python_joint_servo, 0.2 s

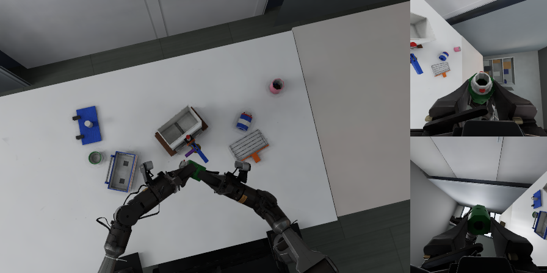R joints 25 73 -33 -34 -62 114, 298 -63 362, 58 76 30, 25 18 -95, 45. L joints -32 83 -75 -72 36 -5, 321 -31 374, 41 -87 -26, -6 -31 95, 45. Camera 237 -64 1499, 15 -3 -99, -22 -98 0
right.servo_j([0.431, 1.282, -0.577, -0.602, -1.083, 1.989])
right.gripper.move(0.045)
left.servo_j([-0.552, 1.452, -1.315, -1.256, 0.635, -0.091])
left.gripper.move(0.045)

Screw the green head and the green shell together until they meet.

right.servo_j([0.408, 1.258, -0.543, -0.620, -1.098, 1.989])
right.gripper.move(0.000)
left.servo_j([-0.543, 1.459, -1.324, -1.256, 0.654, -0.093])
left.gripper.move(0.034)
